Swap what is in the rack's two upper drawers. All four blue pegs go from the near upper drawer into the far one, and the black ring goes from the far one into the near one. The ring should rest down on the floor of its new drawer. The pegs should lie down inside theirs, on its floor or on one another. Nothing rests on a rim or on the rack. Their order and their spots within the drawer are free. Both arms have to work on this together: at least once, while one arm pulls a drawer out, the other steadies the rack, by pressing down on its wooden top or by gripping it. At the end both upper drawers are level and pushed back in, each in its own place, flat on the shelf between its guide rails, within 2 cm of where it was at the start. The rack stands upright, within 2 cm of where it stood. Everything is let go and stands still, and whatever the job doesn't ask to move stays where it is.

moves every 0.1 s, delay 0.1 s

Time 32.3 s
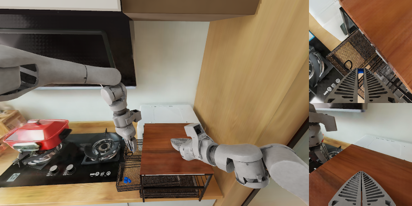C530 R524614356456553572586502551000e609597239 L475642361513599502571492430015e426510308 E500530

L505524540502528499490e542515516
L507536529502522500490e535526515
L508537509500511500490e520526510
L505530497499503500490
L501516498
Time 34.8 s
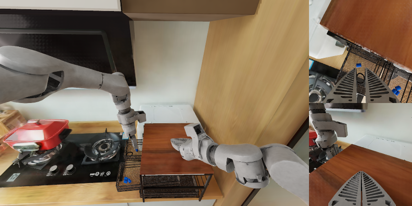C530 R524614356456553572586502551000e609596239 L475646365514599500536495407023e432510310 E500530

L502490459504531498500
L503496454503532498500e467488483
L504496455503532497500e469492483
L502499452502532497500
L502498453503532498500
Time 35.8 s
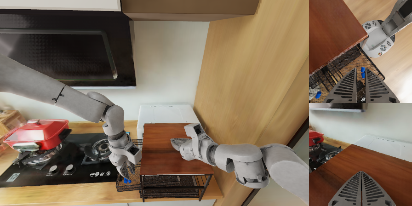C530 R524614356456553572586502551000e609596239 L475652326516599496443506418023e414502300 E500530

L499507497
L499501501
L498500502
L499500502
L499500502
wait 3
L499506499
L498512498
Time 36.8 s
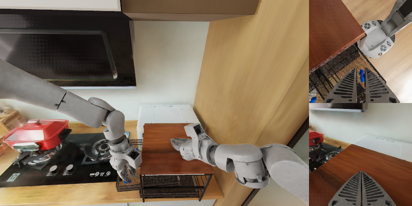C530 R524614356456553572586502551000e609596239 L475654325516599495444505417023e414506301 E500530

L498514499
L499514499
L501509499
L501504498
hold
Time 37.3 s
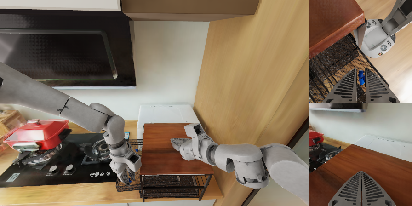C530 R524614356456553572586502551000e609596239 L474659325516599495444505417023e414508302 E500530

hold
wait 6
L500500500500501500477
L500500500500501500477
L500500500500500501490
L500499500500500501490
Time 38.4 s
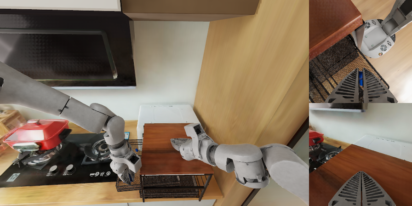C530 R524614356456553572586502551000e609596239 L475659325516599495443505418010e414507302 E500530

L500485500500500500490
L500471499
L502458508500497499490
L504451516500494498490
L508467538499489496490
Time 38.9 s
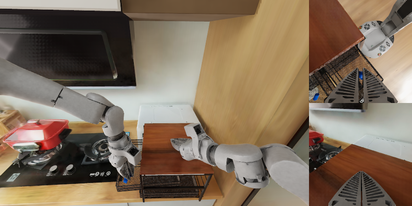C530 R524614356456553572586502551000e609596239 L475645327517598495446505416010e413503299 E500530

L512486554498484495490
L512499557497483494490e508522515
L513503553497484494490e510526517
L511511549496483494490
L512514549496483495490
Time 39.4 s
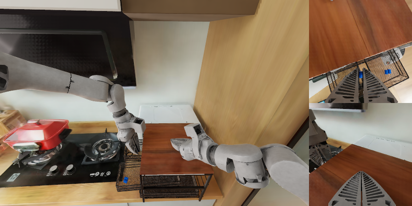C530 R524614356456553572586502551000e609596239 L482640357529596500474508404010e416508303 E500530

L508530531497490497490
L505545512498496499490
L504540501
L504529499e503524505
L503515499e499515502
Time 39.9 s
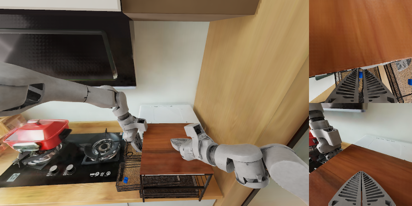C530 R524614356456553572586502551000e609596239 L485654367532595501483507402010e423519309 E500530

L499509495
L497503498
L498501499
L498501499
hold
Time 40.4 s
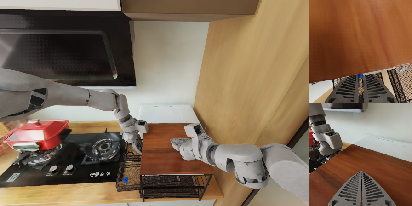C530 R524614356456553572586502551000e609596239 L485656366532595500484506401010e423522309 E500530

hold
hold
L500501500500500500522
L500501500500500500522
L500501501500500500517
hold
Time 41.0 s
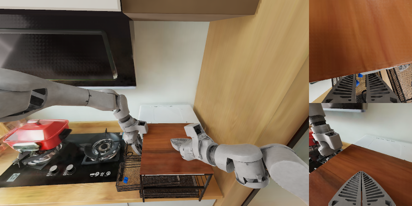C530 R524614356456553572586502551000e609596239 L485656365531595500484505401029e423521309 E500530

hold
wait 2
L501484500
L501469499
L497462494499489502500
L494464488497478504500
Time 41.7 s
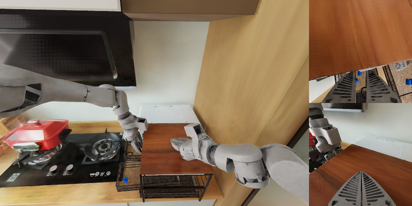C530 R524614356456553572586502551000e609596239 L485647364530595501489504401029e420518308 E500530

R500501500 L490479483496472506500
L489493481496469507500e487501494
L487501477495468507500e489512497
L484507472494468508500
L484507473494469508500
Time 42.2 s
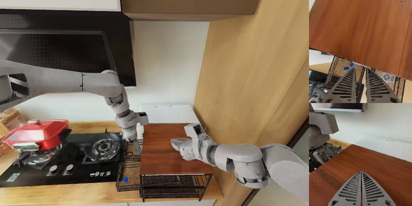C530 R524614356456553572586502551000e609596239 L482641357518598508543500410029e416514305 E500530

L484507471493468508500
L483507470492465509500
L483502471493460509500e511477503
L483498473494456511500e512468501
L480493477494452512500e511466499
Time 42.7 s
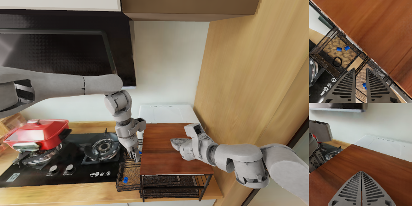C530 R524614356456553572586502551000e609596239 L479645345508600504577497436029e415516305 E500530

R500501499 L473502467495462511500e498475493
L469512459498475508500e484486488
R500501500 L485519479501492502500
R500500500 L497524495
L499518498
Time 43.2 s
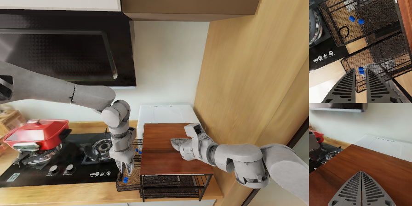C530 R524614356456553572586502551000e609596239 L469652333497600501594503465030e414511303 E500530

L500507498e505499503
Le505495502
L501498504
L501499502
hold
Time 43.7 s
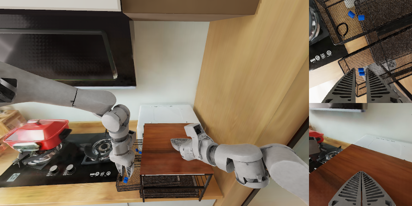C530 R524614356456553572586502551000e609596239 L469654332497600500594503466030e415512304 E500530

hold
hold
hold
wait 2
L501507501500499500495
L502512502499499500495
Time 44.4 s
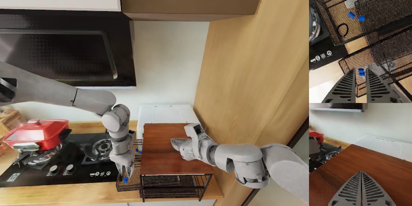C530 R524614356456553572586502551000e609596239 L470655333497600501594503467028e416512304 E500530

R500501499 L501515501e512502508
L499515500e512500507
L500506504
L500501504
L499501503
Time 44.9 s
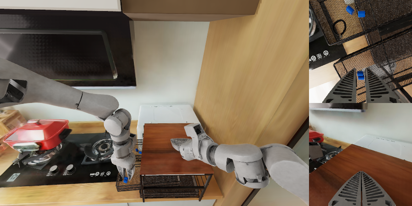C530 R524614356456553572586502551000e609596239 L470659332497600499594502467025e419513306 E500530

L499501502
L499501502
hold
hold
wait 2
L500500500500500500475
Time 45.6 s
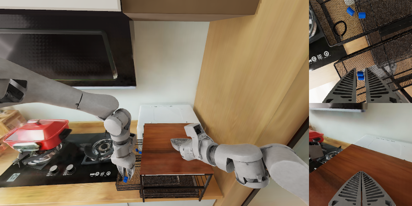C530 R524614356456553572586502551000e609596239 L470659333497600500594502467025e419513306 E500530

L500500500500500500475
L500500500500500500485
L500500500500500500485e507493502
L500484500500500500485e504482498
R500501500 L503466502
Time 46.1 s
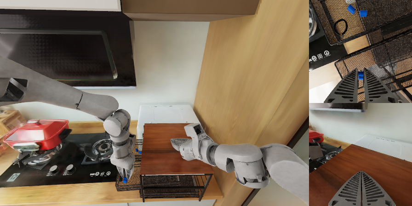C530 R524614356456553572586502551000e609596239 L470658333498600500594502467015e420510306 E500530

L503460514
L506458529
L508474544505510498490
L510491551509521495490
L511501546509526493490
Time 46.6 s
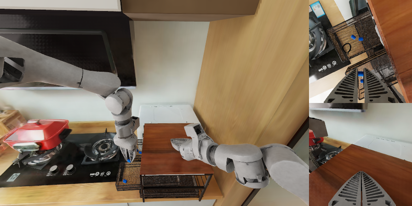C530 R524614356456553572586502551000e609596239 L474642351502600509588502453015e422503305 E500530

L510503542509528492490
L509505540509528492490
L509505542509527492490
L507505527506518494490
L506521518504513496490e497520504
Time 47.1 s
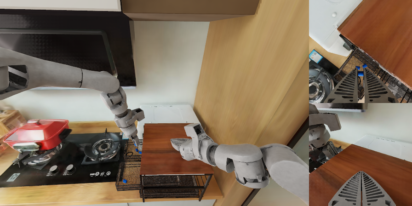C530 R524614356456553572586502551000e609596239 L480641372521595521560504420015e420510306 E500530

L505539516503511497490
L503541505500506498490
R500501500 L502532497
R500501500 L501517496
R500502500 L500508496
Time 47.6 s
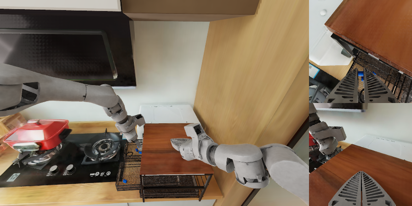C530 R524614356456553572586502551000e609596239 L481655376526594522552505415015e420518308 E500530

L500503498
L500503499
L500502499
L500502499
hold
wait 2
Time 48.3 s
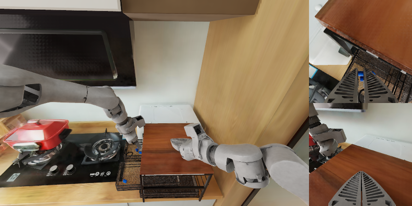C530 R524614356456553572586502551000e609596239 L481656376526594521551505414015e421518308 E500530

hold
hold
L500500500500500500514
L500500500500500500508
L500501500500500500506
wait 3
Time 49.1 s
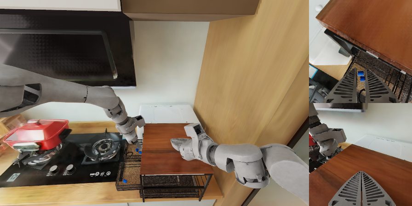C530 R524614356456553572586502551000e609596239 L481656376526594521551505414022e421517308 E500530

L497490498
L495478497
L487483495499508504500
L482493492497517508500
L484497494497522510500
L489496498497524511500
